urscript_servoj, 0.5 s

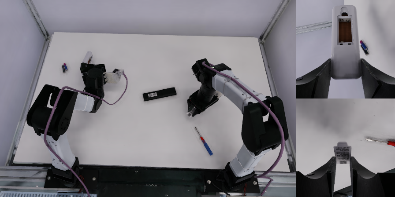R joints 21 99 72 -62 0 73, 270 -169 72, 2 1 -100, -80 -60 -2, 24. L joints -15 106 42 45 -28 81, 460 302 95, 92 25 -29, -29 -6 -96, 46. Camera -163 6 945, 49 1 -87, 2 -100 0
servoj([0.3586, 1.7261, 1.2566, -1.0814, -0.0069, 1.2823]) # right
rq_move(189) # right
servoj([-0.2652, 1.8584, 0.7265, 0.7842, -0.4914, 1.4088]) # left
rq_move(126) # left

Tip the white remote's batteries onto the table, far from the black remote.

rq_move(222) # right
servoj([-0.4239, 1.8010, 0.6656, 0.8718, -0.4339, 1.1393]) # left
rq_move(170) # left
